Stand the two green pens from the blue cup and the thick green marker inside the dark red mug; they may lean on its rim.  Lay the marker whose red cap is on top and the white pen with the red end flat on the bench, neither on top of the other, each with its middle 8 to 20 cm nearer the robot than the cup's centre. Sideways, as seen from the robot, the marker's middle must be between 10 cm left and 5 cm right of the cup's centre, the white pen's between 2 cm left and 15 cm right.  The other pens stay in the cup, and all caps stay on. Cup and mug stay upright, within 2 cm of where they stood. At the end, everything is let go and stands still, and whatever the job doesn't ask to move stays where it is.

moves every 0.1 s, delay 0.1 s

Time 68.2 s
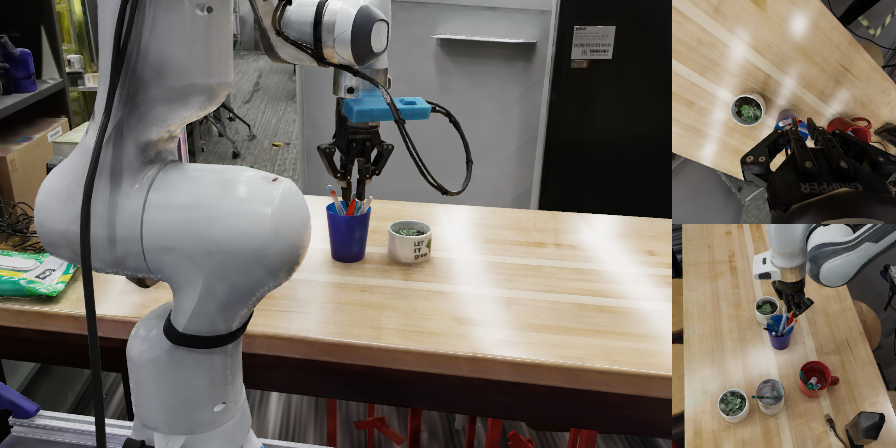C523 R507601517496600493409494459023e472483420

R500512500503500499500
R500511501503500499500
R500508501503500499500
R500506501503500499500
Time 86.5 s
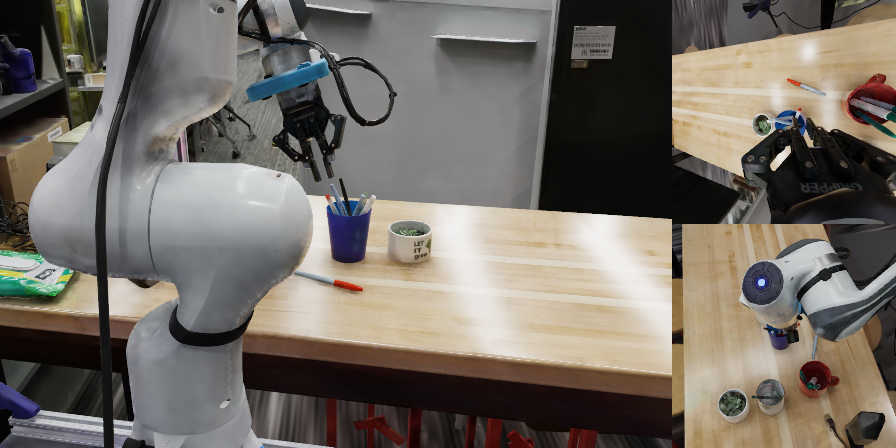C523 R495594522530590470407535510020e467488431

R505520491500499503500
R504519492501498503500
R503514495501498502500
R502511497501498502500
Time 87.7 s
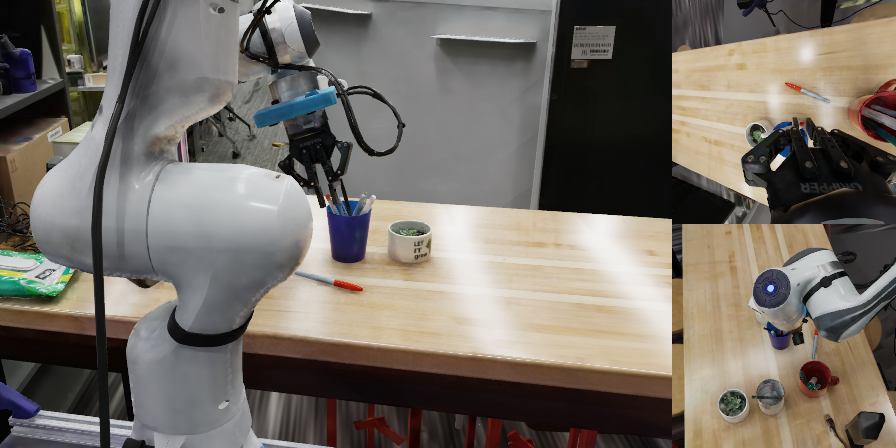C523 R497603517528591469406533510020e468488431

R504503503501498501494
R503502504501498501494
R503502503
R503502503
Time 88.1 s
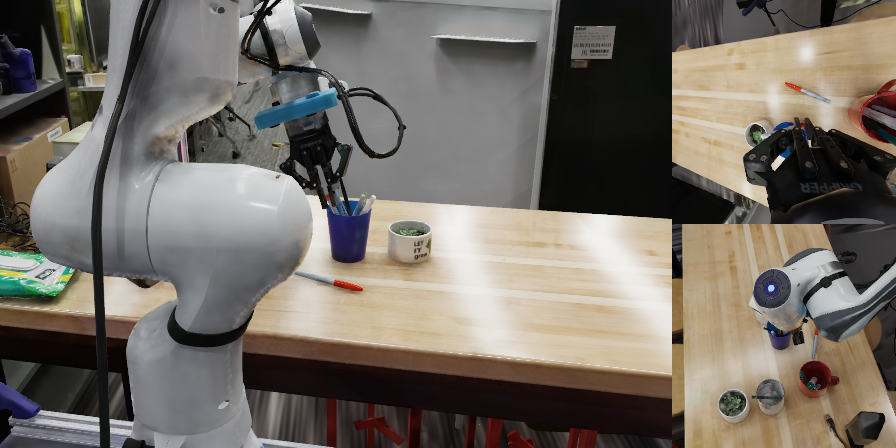C523 R497604517528591470406533510014e468488431

R502502503
R501502502
hold
R498501501
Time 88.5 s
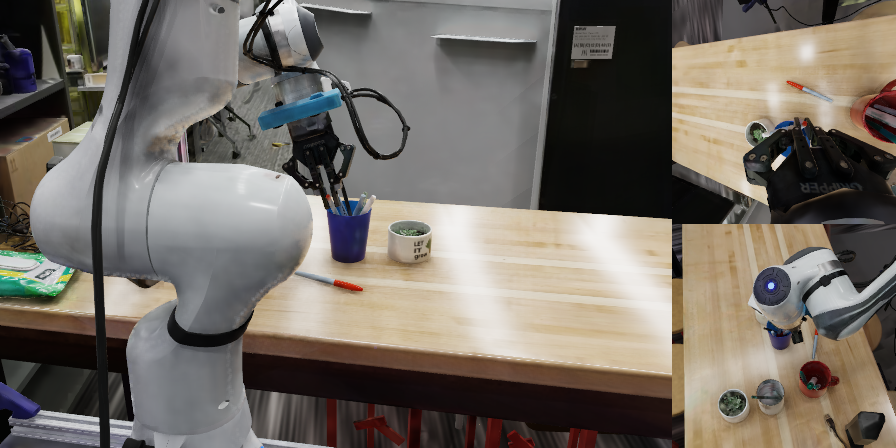C523 R498604518528591471406532509014e468488431

R498501501
R498501501
R499501501500501500486
R499501500500501500486
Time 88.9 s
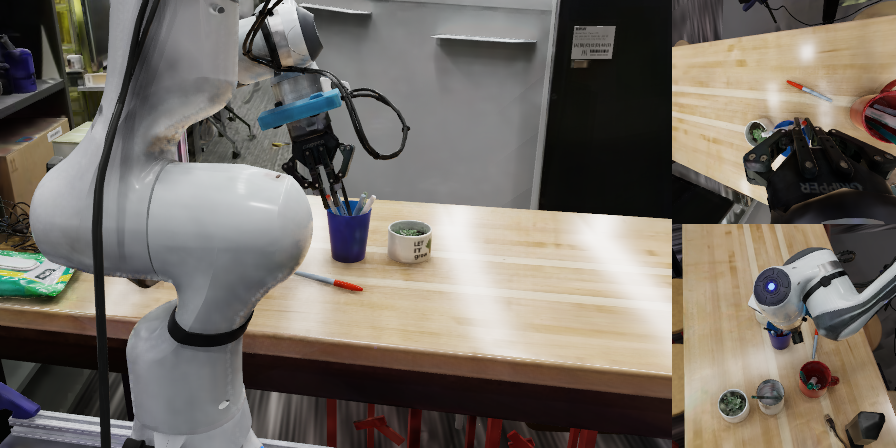C523 R498604518528591471406532508011e468488431

R500501500500501500489
R499501500500501500493
R499501500500501500493
R499501500500501500493
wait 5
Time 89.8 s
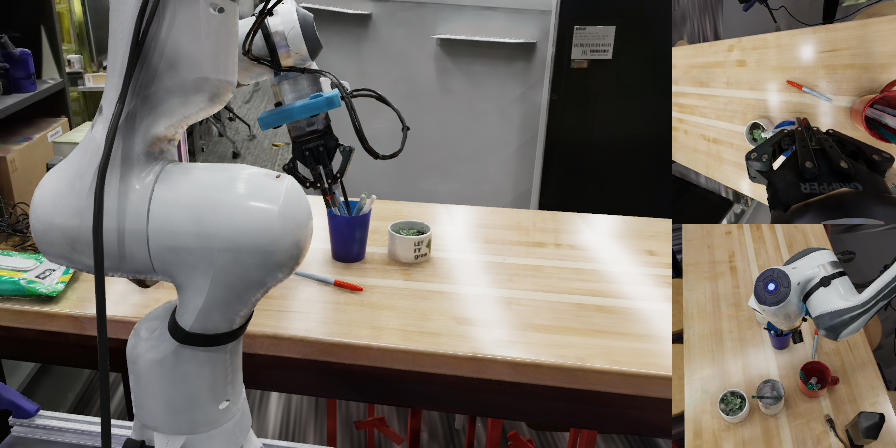C523 R498604518528591471406532509007e468488431

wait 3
R499497499
R498493498
R494484495
R491475491
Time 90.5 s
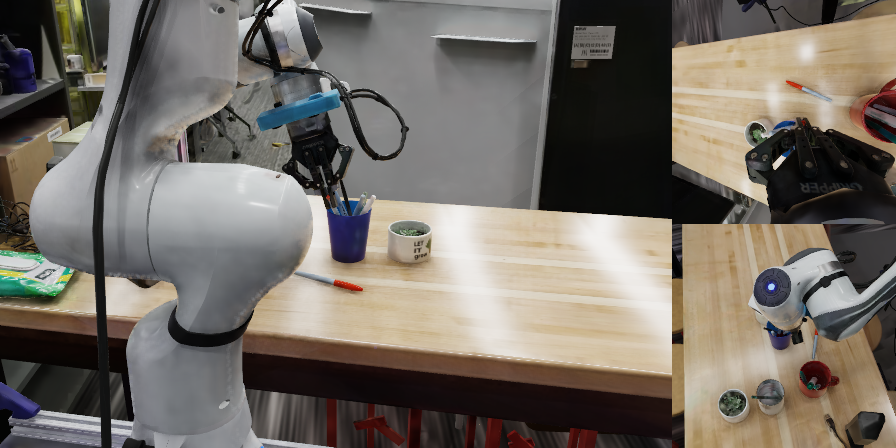C523 R497604518528591471406532509007e467487431

R487463486
R486453480
R485446476
R484445474
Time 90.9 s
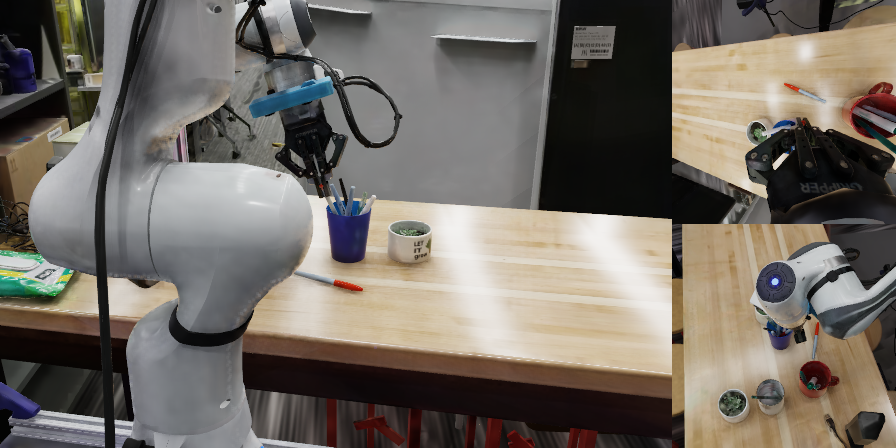C523 R494597517528592471406532510007e466485427

R485442473
R486440474
R490442477
R493444481
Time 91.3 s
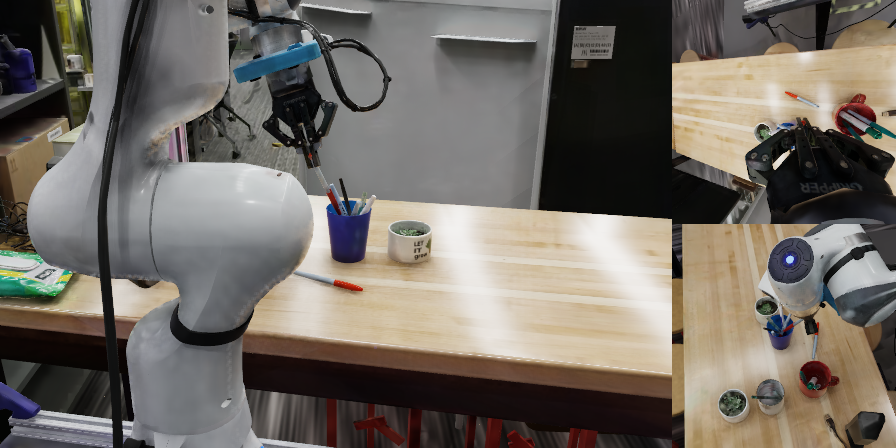C523 R490580512528592471406532511007e464481418

R496459486
R498473491498498500493
R500485493497498500493
R500491494497498500493
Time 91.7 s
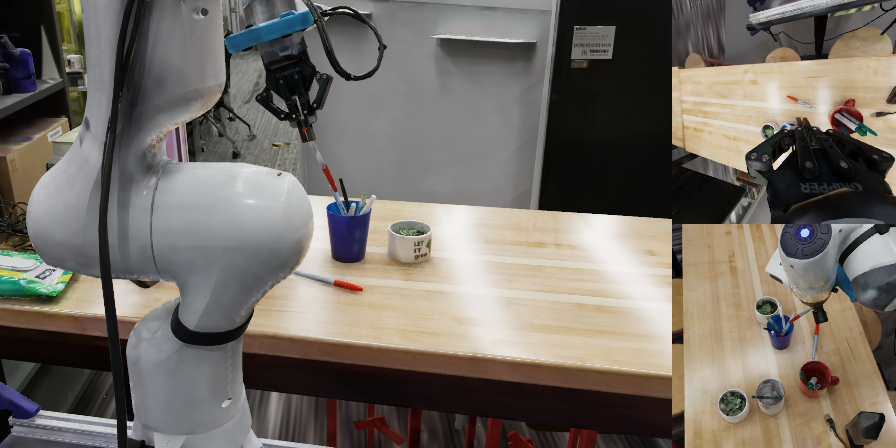C523 R489572510528592472406532512007e463479413

R500492495497498500493
R500492496497498500493
R501493497
R501494499
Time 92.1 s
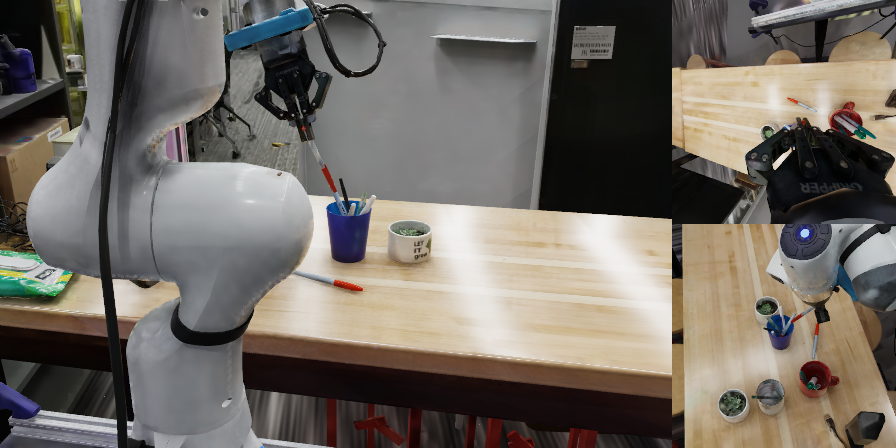C523 R488571508528591470406532510007e463479412

R502496500
R503498500
R503500500
R503501500
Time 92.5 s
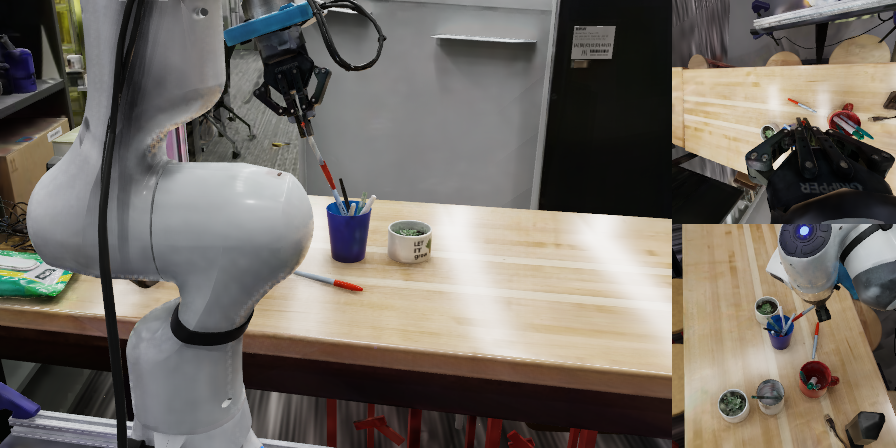C523 R488570508528591470406532509007e463479412

hold
hold
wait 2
R503506494504496502493
R506511488507493504493
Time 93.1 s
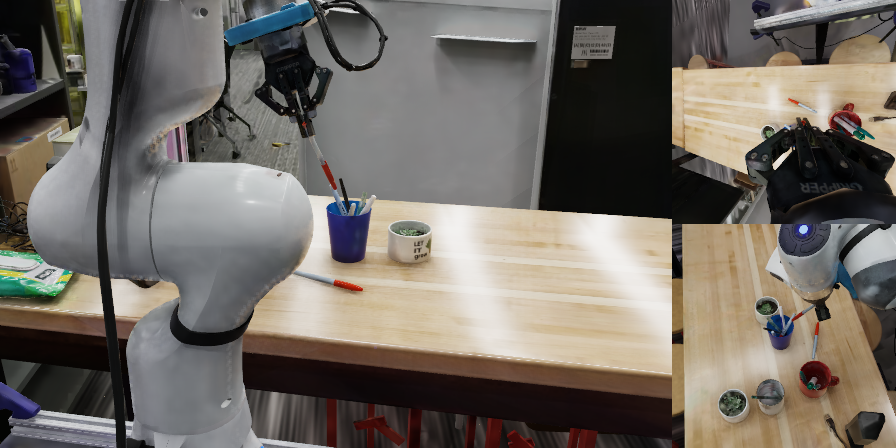C523 R489570508528591470406532509007e463479412

R510519480512489508493
R512524471516487510493
R512526463518485512493
R511526458520484513493
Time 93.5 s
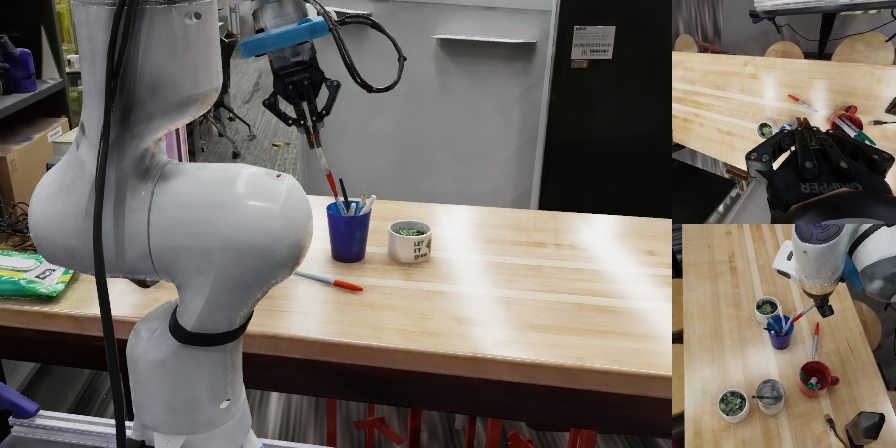C523 R493576505524595482403525500007e464477403

R509526457521483514493
R508527457521483514493
R508528461521483514493
R509528466521484514493
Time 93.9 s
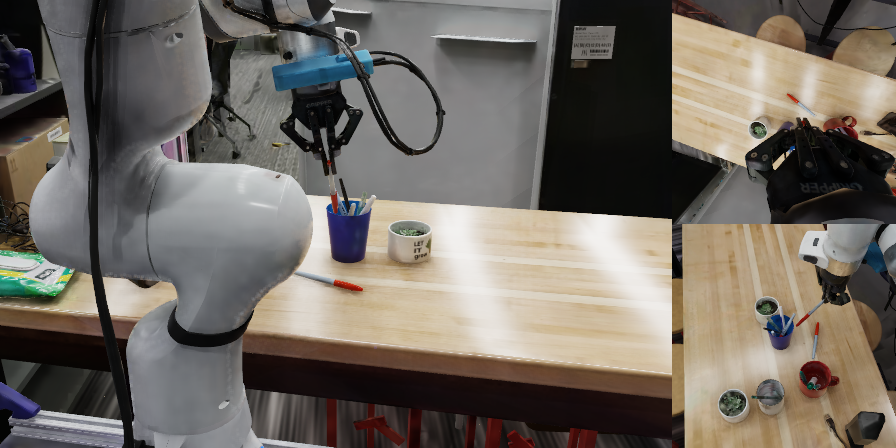C523 R498584495513599501402513486007e464476387

R511530475521484514493
R513531484521484514493
R514532492521484514493
R515532497521484513493
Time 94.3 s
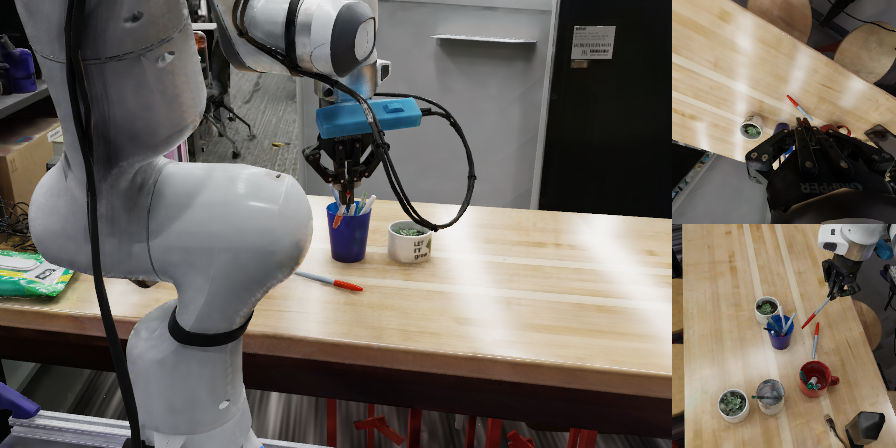C523 R504592489500599517404505473007e467477378

R517533500521484513493
R519534502520484512493
R522536503519484511493
R524536504519484510493
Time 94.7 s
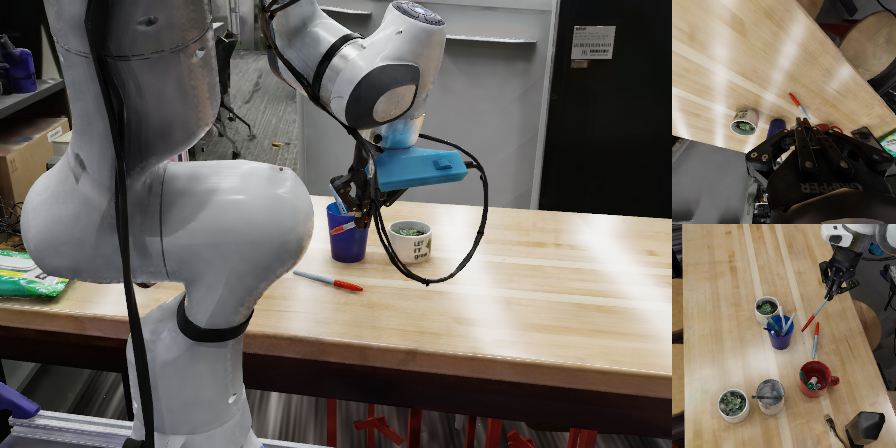C523 R510602487478591536411497455007e479478379

R526534506517485509493e552513523
R522524507513490505493e541512518
R520522507512490507493
R512516507509492506493
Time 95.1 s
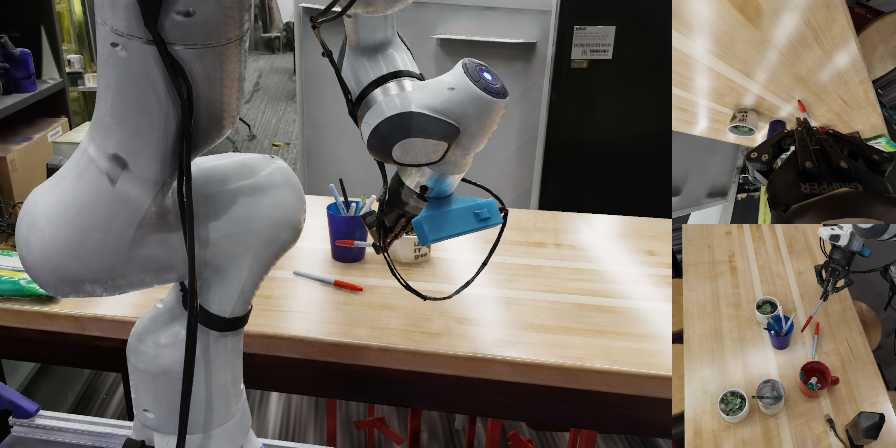C523 R517610487468584544417498444007e490481384

R514520506512490509493
R515523506514489510493
R512520506512491510493
R508523506511493510493
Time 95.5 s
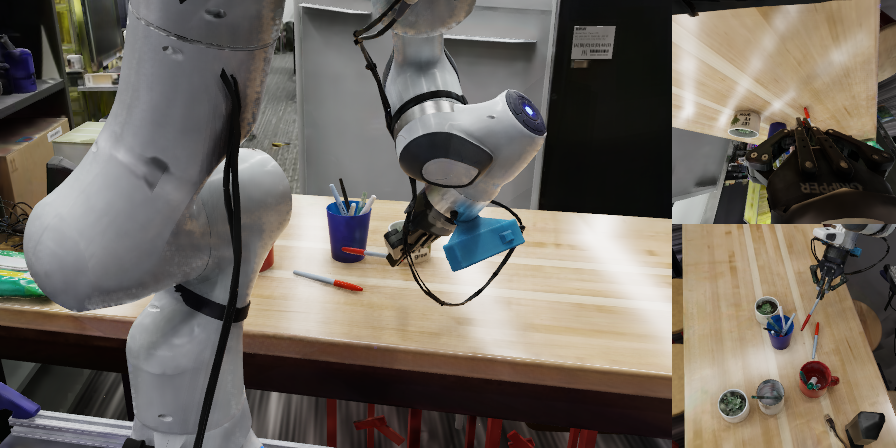C523 R523616487458577548424500435007e501486386

R504523507509494509493
R502524508508495508493
R501522508507496507493
R500520507505497506493
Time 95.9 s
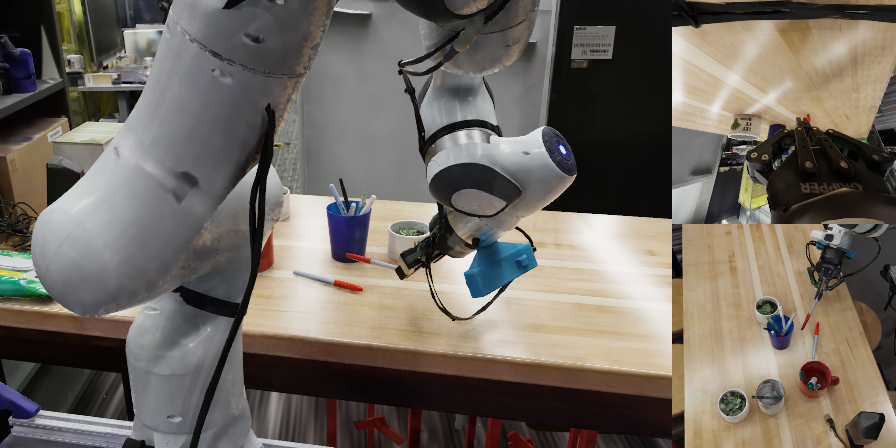C523 R526622487452572551428500431007e512493383

R499519506504498505493
R498518505502498504493
R498517505501499503493
R498517505
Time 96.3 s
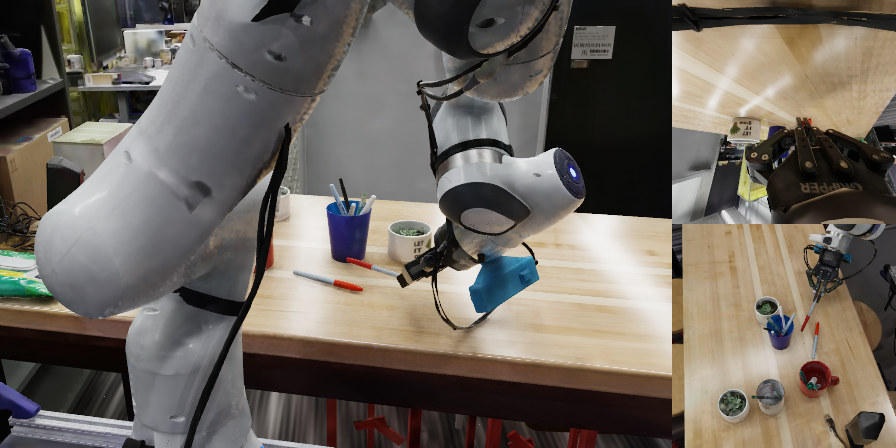C523 R526625488449569552429500430007e517497382

R498517504e518518499
R498515504e516517498
R499513504
R499512504
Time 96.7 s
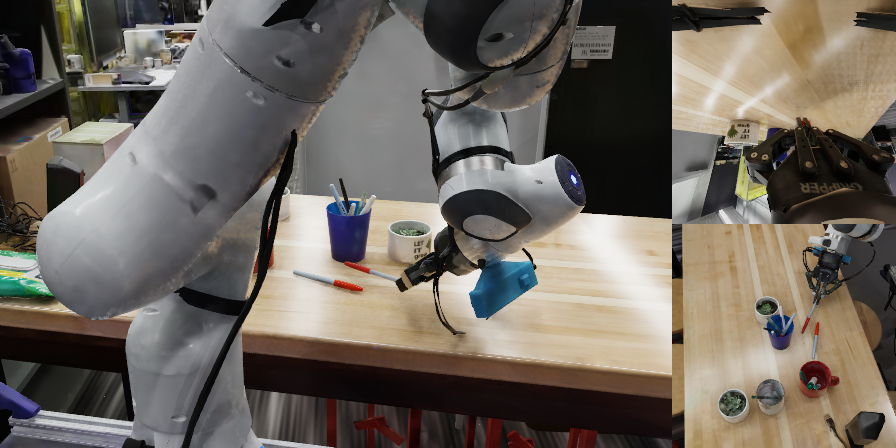C523 R526626488448569551430500428007e519499382

R500511504
R500511504
R500510504
R500510504
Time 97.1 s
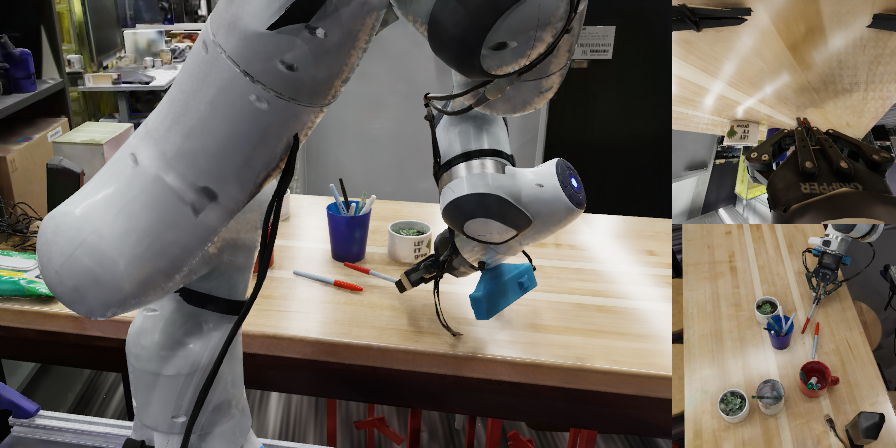C523 R526627488448568551430500428007e520500381

R500507504
R500504503
hold
hold
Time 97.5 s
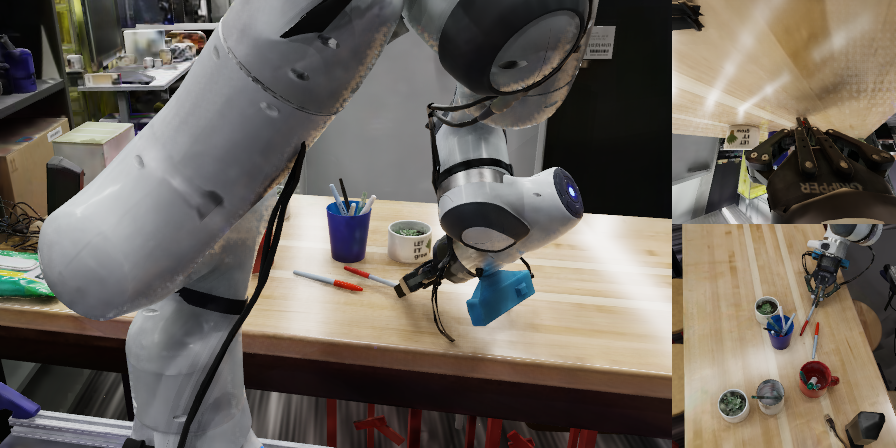C523 R525629489448568552429499429007e522502381

R501499499
R501499499
R500499498
R500499498
R499499498
R499499498
R499499498
R499499498
R499499498500499500514
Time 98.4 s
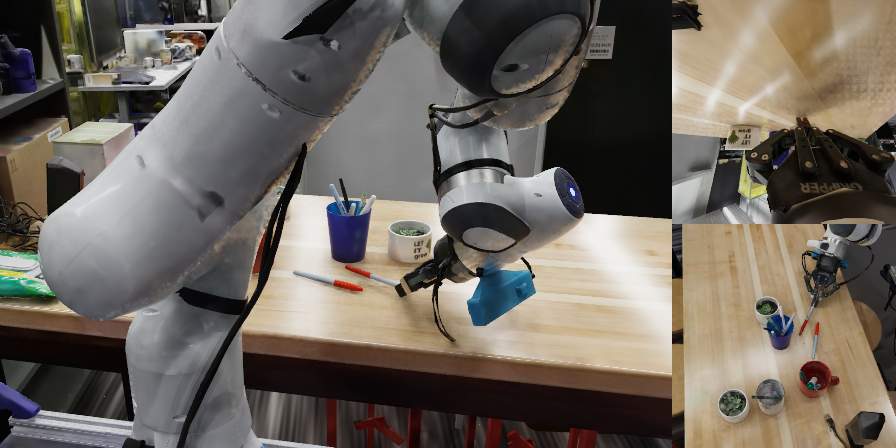C523 R526629489448568552429499430007e522502381

R499499498500499500514
R498499499500499500513
R498499499
R498499499
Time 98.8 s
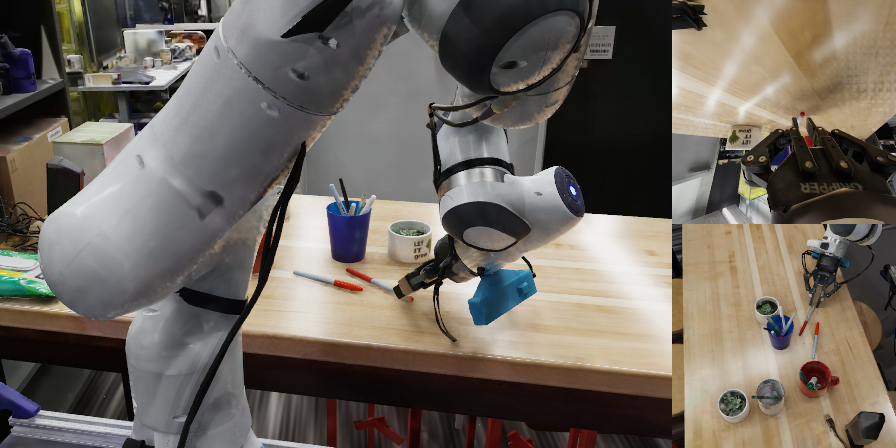C523 R526629489448568552429500430021e522502381

R498499499
R498500499
R498500499
R498500499
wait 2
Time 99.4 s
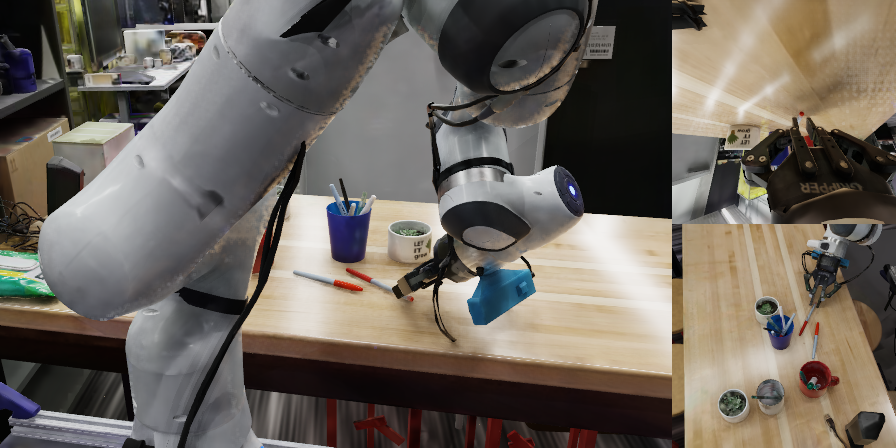C523 R525629489448568552429499429020e522502381

R502487498
R504475496
R507457494
R509444492
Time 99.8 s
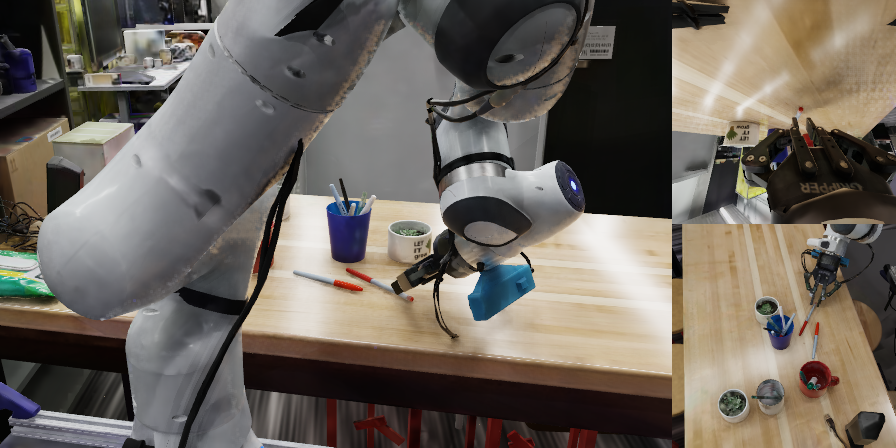C523 R526624489447567551431500428020e518499380

R509436490499502500540
R508435490498503500540e451466486
R506443490498503500540e456472488
R505451492498503501540
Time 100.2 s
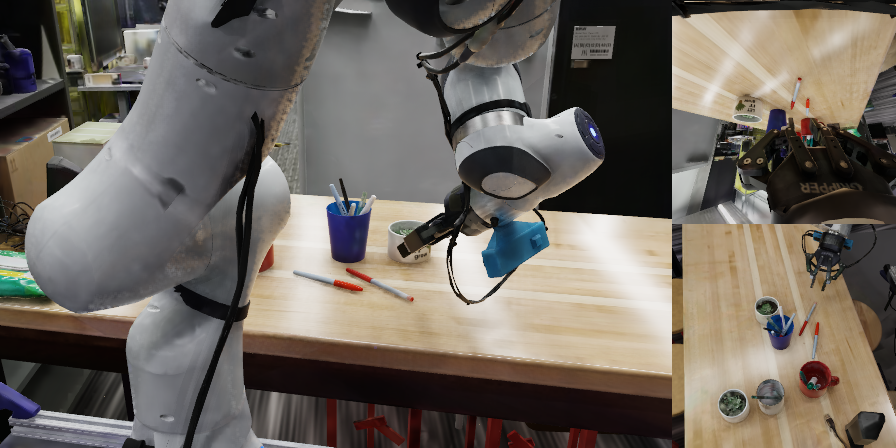C523 R528607487447567551431501427038e509492377

R503469494499503501540
R502482497500503502535
R501491500501503502526
R501494502501503502516
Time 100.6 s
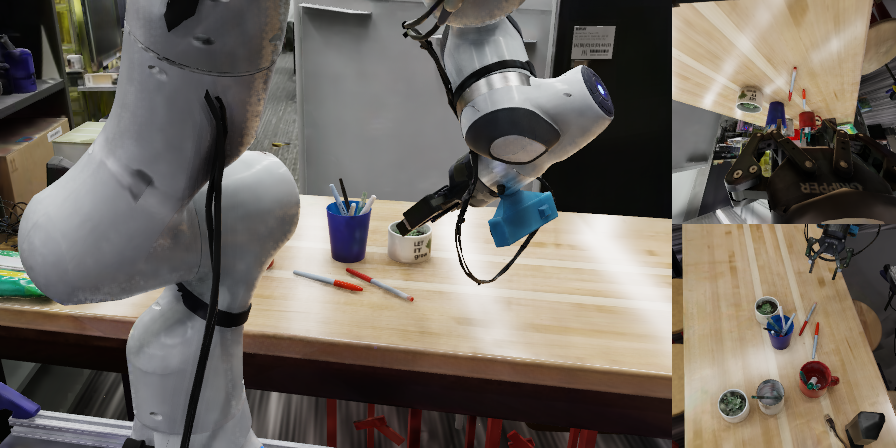C523 R529599485448569550431500427075e501487375

R501494503501503502507
R501494503501503502500
R501496502501503502500
R501497501
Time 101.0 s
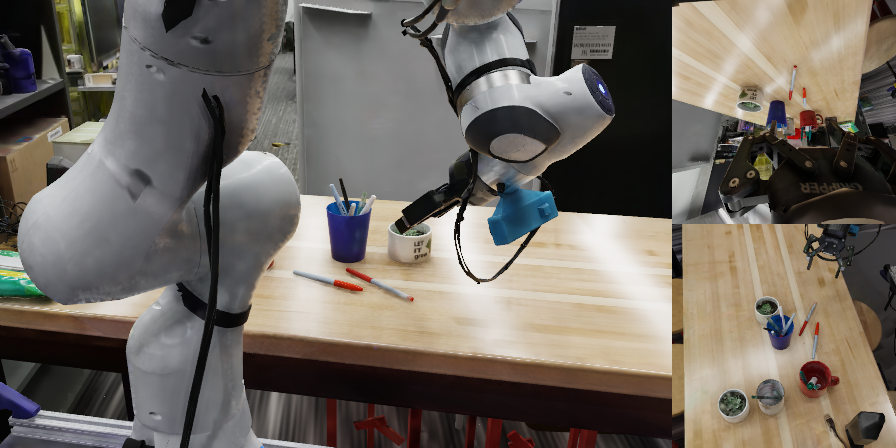C523 R529598485448568551430500429087e500487375

hold
hold
hold
hold
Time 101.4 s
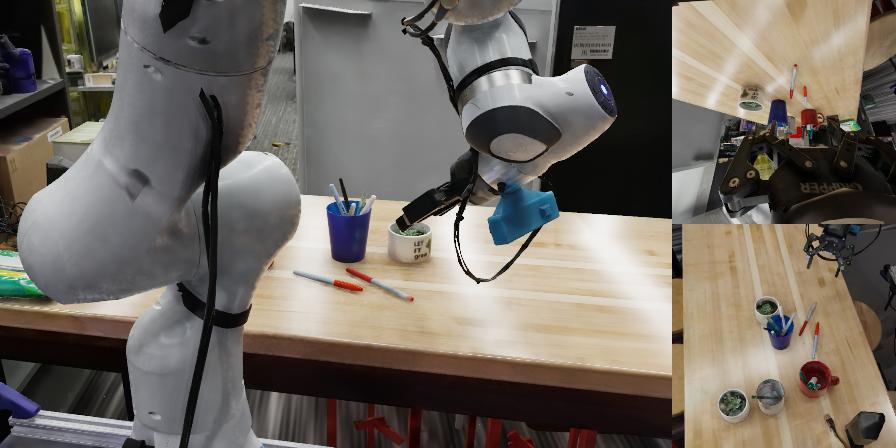C523 R529597485448568552429499430087e500487374

hold
hold
hold
hold
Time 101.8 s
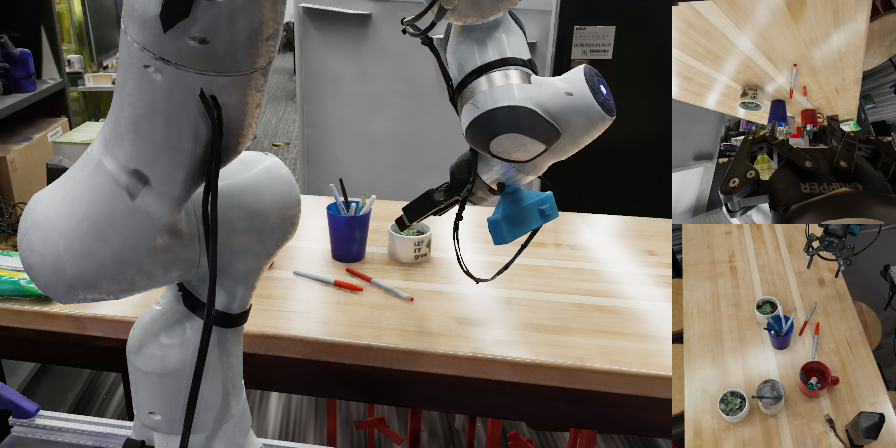C523 R529597485448568552429499429087e500487374

hold
hold
hold
hold
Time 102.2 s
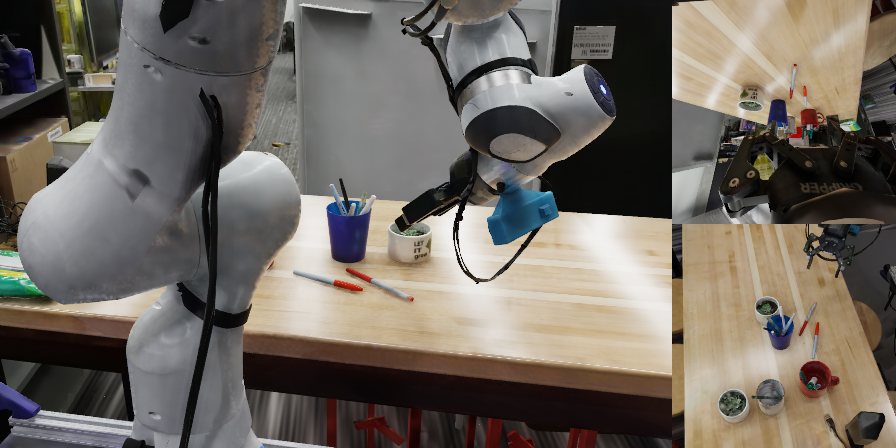C523 R529597485448568552429499429087e500487374

hold
hold
hold
hold
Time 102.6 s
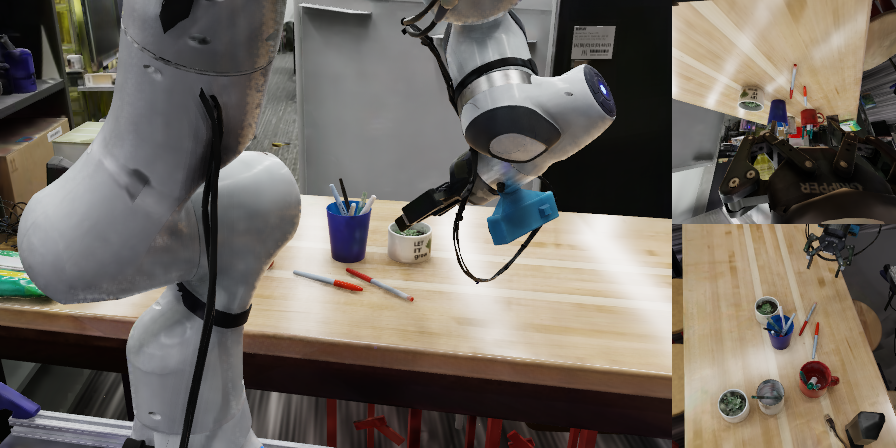C523 R529597485448568552429499429087e500487374

done
